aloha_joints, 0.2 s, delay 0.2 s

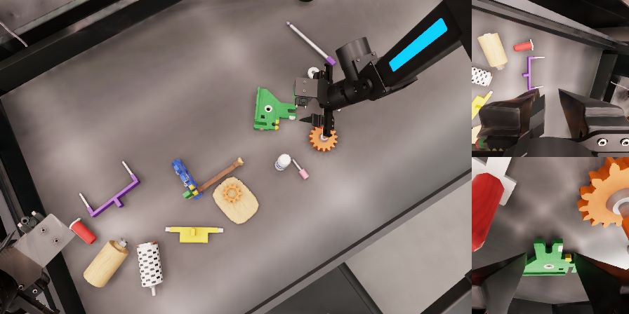R joints -14 164 79 11 -28 -58, 415 -269 46, 33 39 -86, -75 66 1, 57. L joints 7 112 66 -15 0 91, 444 311 311, 46 6 -89, 88 10 46, 26. Camera 298 22 767, 16 -11 -98, -58 -81 -1
[0.123, 1.955, 1.154, -0.257, -0.001, 1.596, 0.31, -0.238, 2.865, 1.373, 0.198, -0.488, -1.004, 0.68]

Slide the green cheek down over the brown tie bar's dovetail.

[0.123, 1.954, 1.154, -0.257, 0.000, 1.596, 0.32, -0.208, 2.937, 1.445, 0.214, -0.479, -0.971, 0.68]
